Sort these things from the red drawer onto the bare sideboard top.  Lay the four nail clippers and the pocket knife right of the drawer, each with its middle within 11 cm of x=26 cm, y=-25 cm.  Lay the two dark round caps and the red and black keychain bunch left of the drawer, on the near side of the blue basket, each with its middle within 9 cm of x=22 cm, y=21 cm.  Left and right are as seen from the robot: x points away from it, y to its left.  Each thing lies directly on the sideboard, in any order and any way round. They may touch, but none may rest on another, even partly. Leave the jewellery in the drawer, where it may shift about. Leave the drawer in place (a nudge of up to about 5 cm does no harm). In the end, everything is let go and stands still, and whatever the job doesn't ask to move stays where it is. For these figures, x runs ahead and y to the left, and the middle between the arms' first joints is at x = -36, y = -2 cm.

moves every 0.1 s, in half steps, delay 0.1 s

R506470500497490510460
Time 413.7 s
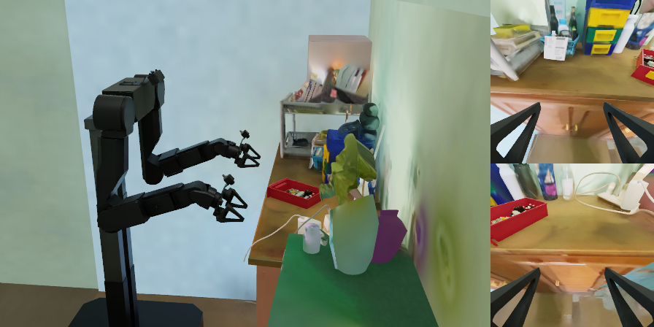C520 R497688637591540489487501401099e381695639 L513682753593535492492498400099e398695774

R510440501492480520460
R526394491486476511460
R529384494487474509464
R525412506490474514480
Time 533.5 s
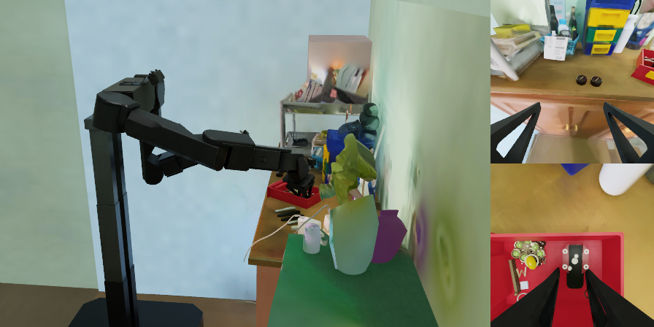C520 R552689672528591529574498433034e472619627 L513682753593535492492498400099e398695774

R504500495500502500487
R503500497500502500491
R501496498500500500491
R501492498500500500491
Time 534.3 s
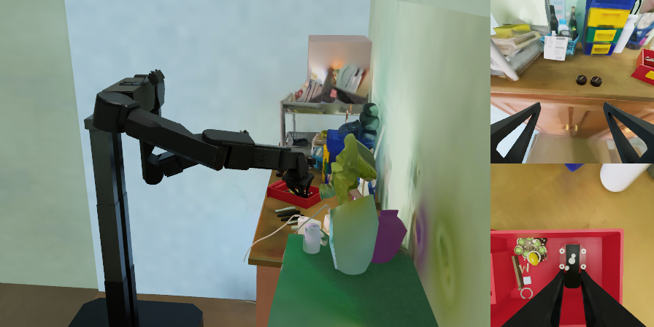C520 R550687671526593527574499433024e472618626 L513682753593535492492498400099e398695774

R508420507506498493490
R505454510506496495490
R498482506
R499486504
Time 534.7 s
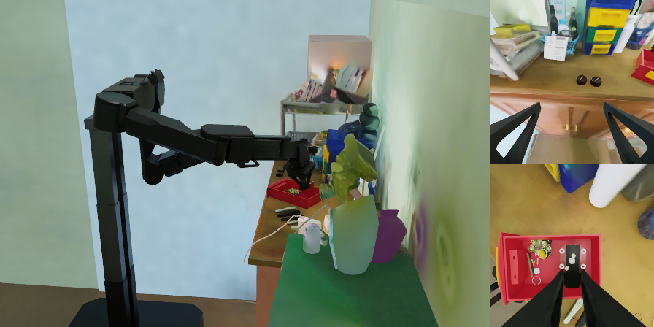C520 R552677671528592528574498433024e471614623 L513682753593535492492498400099e398695774

R501486504
R499486504
R502486501
R502488501
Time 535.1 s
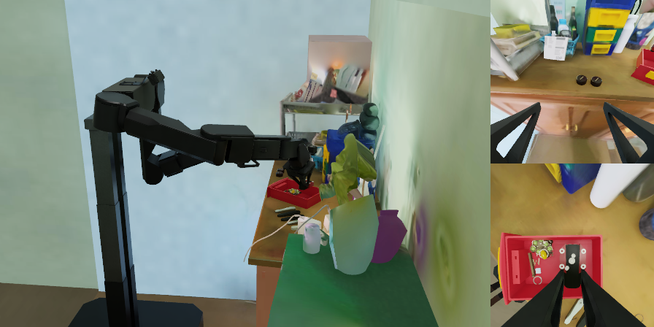C520 R551677671528592529574499433024e471614623 L513682753593535492492498400099e398695774

R504488499
R502490499
R500496500
hold
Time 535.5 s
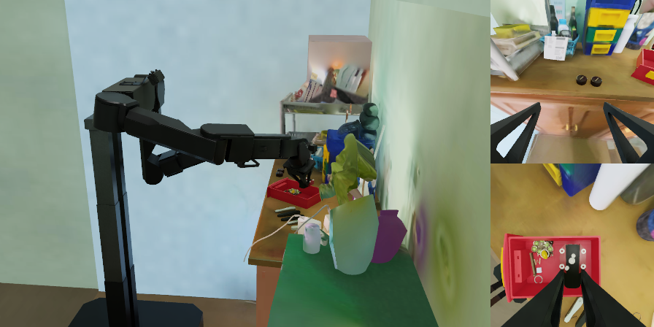C520 R551675671528591529574499433024e471613623 L513682753593535492492498400099e398695774

hold
hold
R497500530501502498490
R494500561
R487502584502498499490
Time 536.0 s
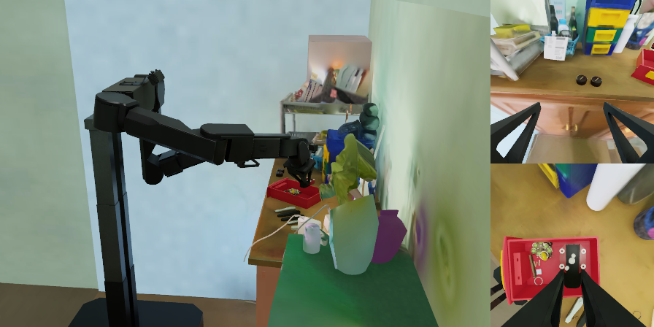C520 R552675672530591528572498431024e471613623 L513682753593535492492498400099e398695774

R485506598502498499490
R483510599502496499490
R483514591502496499490
R482518587504500501490e509532540
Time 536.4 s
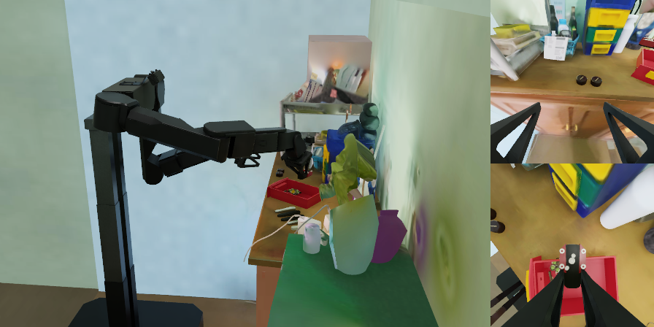C520 R551672688533590530571498429024e473614629 L513682753593535492492498400099e398695774

R480520586502500501490e508534544
R479522590504500501490
R482518589
R484516587502498499490
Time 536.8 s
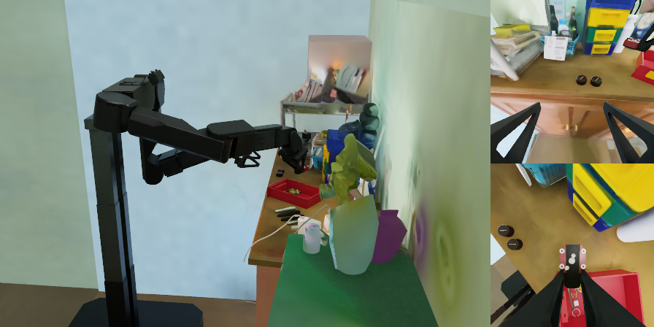C520 R550673703534589531569499428024e475617637 L513682753593535492492498400099e398695774

R486518581501502498490
R485524577500502500490
R487524580502502501490
R491524572
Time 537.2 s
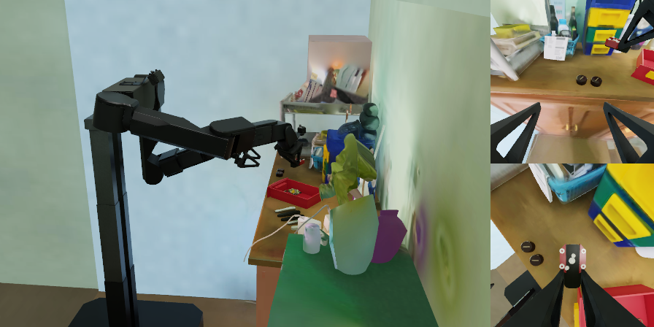C520 R548672717536588532569499427024e477618646 L513682753593535492492498400099e398695774

R493542557500504500490
R496556541498506499490e494540548
R495560524498506501490e493540536
R494558513501506504490
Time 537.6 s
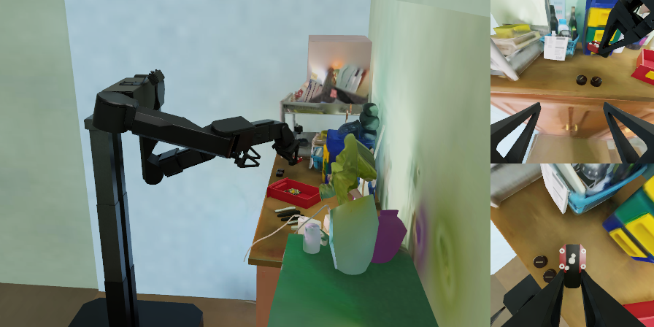C520 R547676730538586533568498426024e477621657 L513682753593535492492498400099e398695774

R498548499
R499548496
R495550496
R494544500
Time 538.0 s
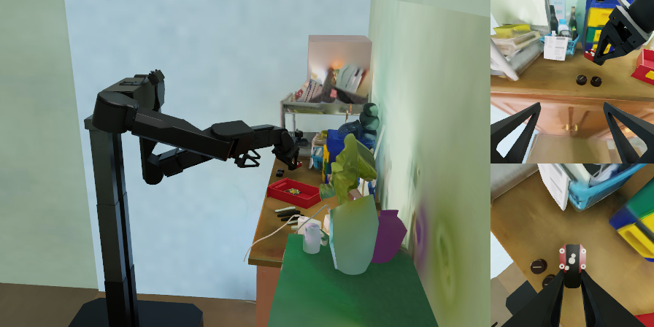C520 R547681731539586533566499425024e476624659 L513682753593535492492498400099e398695774

R496540501
R496538501498502501490
R494540498
R494540500
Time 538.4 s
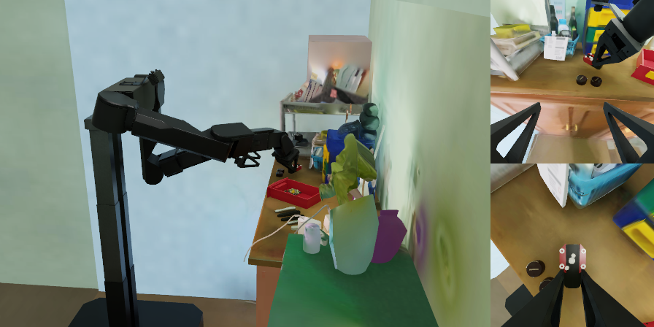C520 R547684731539586533566499425024e476625660 L513682753593535492492498400099e398695774

R494534498
R494528498
R494524500
R494524500
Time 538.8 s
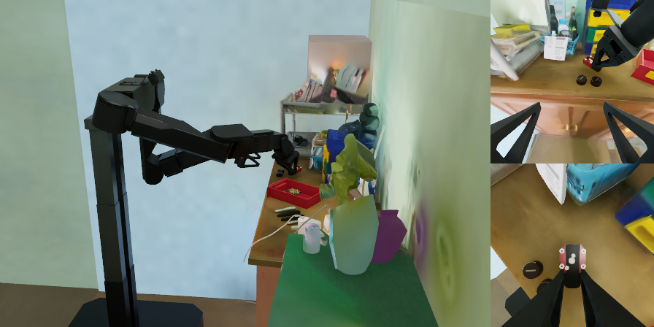C520 R547686731539586533565500424024e475627661 L513682753593535492492498400099e398695774

R494524500
R496518501
R500508500
hold
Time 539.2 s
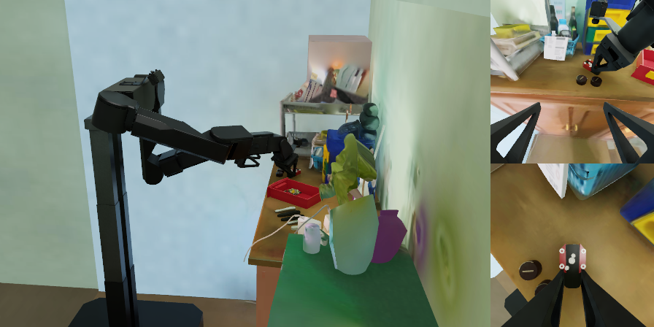C520 R546689731538587532565499424024e475628662 L513682753593535492492498400099e398695774

hold
hold
hold
R500500500500500500514
R498500501500500500512
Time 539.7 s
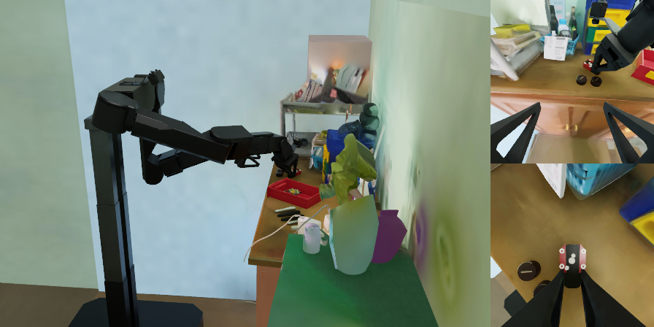C520 R547689731538587532565499424025e475628662 L513682753593535492492498400099e398695774

R498500501500500500508
hold
hold
hold
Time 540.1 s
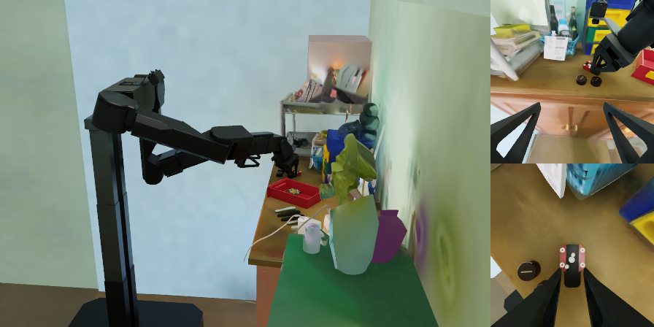C520 R547689731538587532565499424034e475627661 L513682753593535492492498400099e398695774

R492456493
R484412489
R470408481506496495500
R464418468506496493500
R452452471505494497500
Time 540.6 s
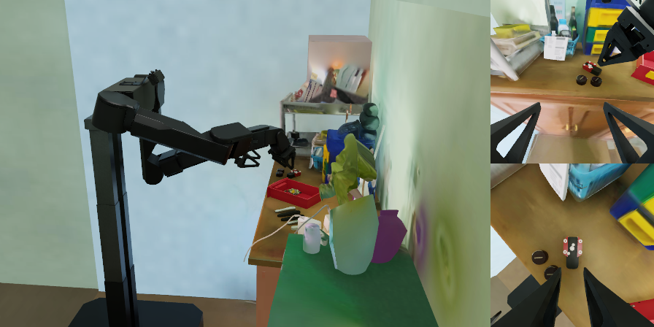C520 R543681729538588530564498423034e476626655 L513682753593535492492498400099e398695774

R447462474503496497500
R440466471
R430470469504494499500
R452482473e484518447
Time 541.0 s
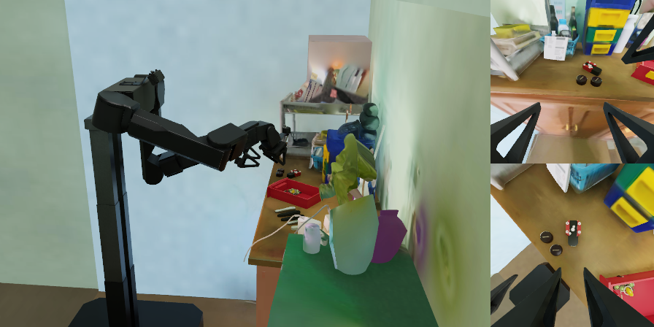C520 R532673720539587530564498423034e474626639 L513682753593535492492498400099e398695774

R454480474e483518453
R447478469
R438472465
R457480468
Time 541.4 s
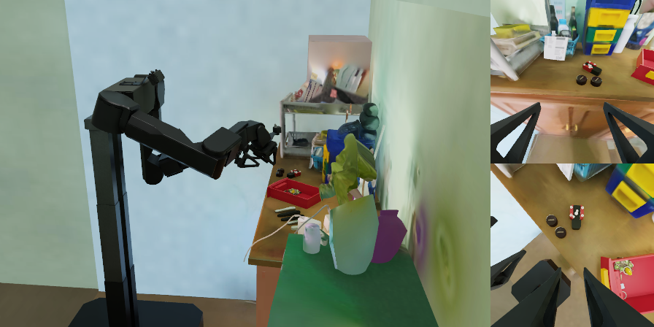C520 R522671714538587531565499424034e471629630 L513682753593535492492498400099e398695774

R463480478
R465482479
R466484480
R475486478
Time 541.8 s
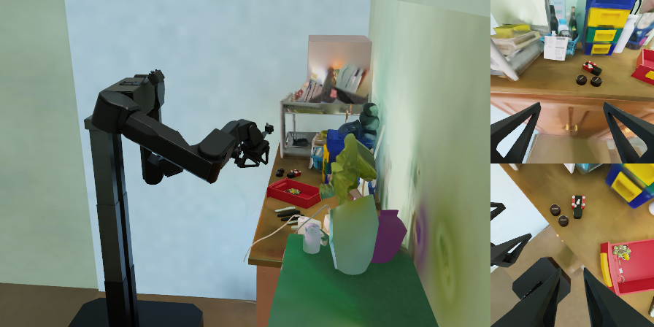C520 R515668710538587532566499425034e468629623 L513682753593535492492498400099e398695774

R478488483
R481488488
R485490487
R488492486
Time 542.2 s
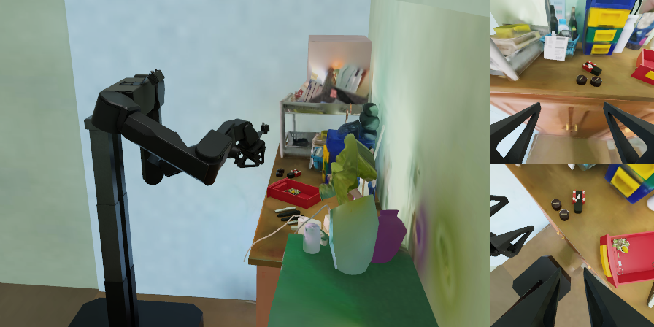C520 R511667707538587532566499425034e467629619 L513682753593535492492498400099e398695774

R488490486e497484482
R488490486e497482482
R489492488
R498484493
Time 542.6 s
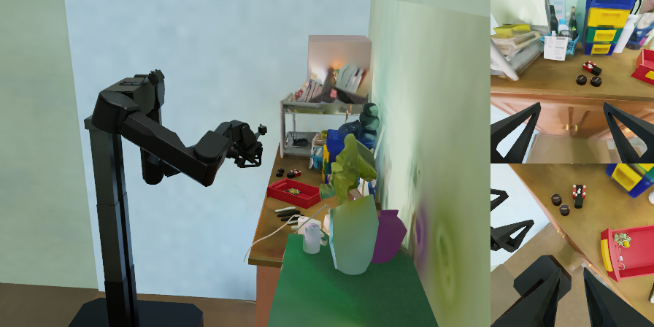C520 R509668705538587532565499424034e466629617 L513682753593535492492498400099e398695774

R501484496
R501484496
R504484495
R503484497
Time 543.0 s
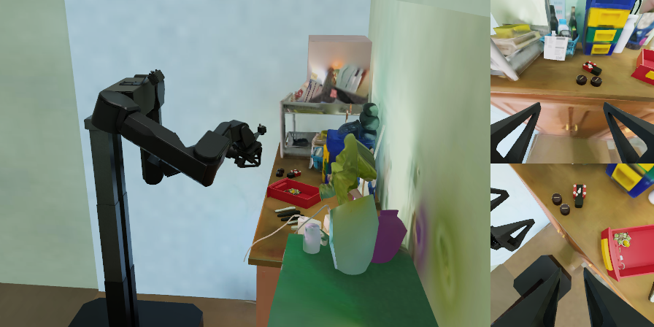C520 R508668705538587532566499425034e466628617 L513682753593535492492498400099e398695774

R503490497
R501496498
hold
hold
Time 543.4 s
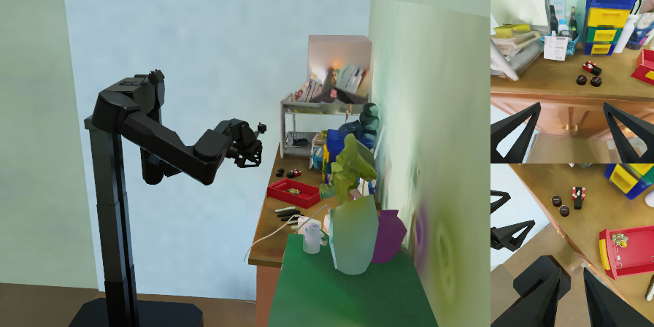C520 R509666705538587532566499425034e466627616 L513682753593535492492498400099e398695774

hold
hold
hold
hold
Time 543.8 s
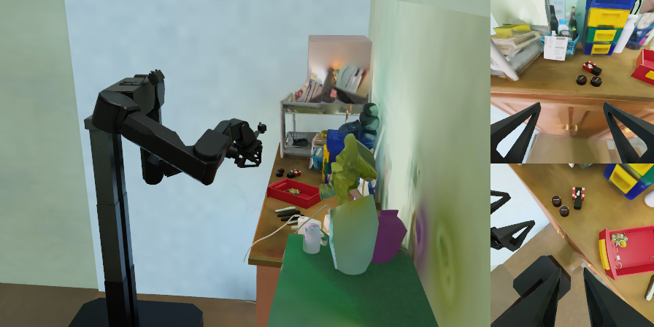C520 R509666704538587532566499425034e466627616 L513682753593535492492498400099e398695774

hold
hold
hold
hold
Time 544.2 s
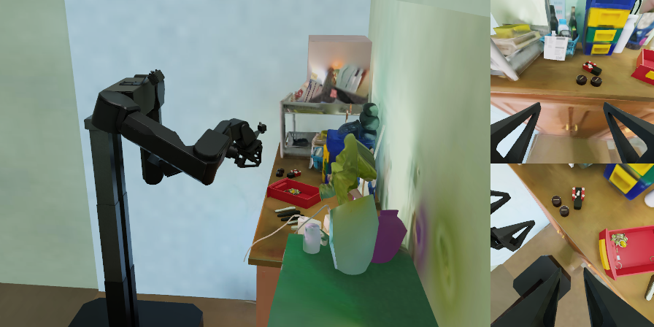C520 R509666704538587532566499425034e466627616 L513682753593535492492498400099e398695774

hold
hold
hold
hold
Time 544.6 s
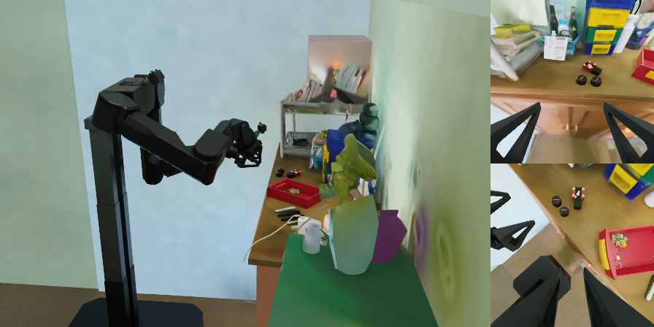C520 R509666704538587532566499425034e466627616 L513682753593535492492498400099e398695774

done
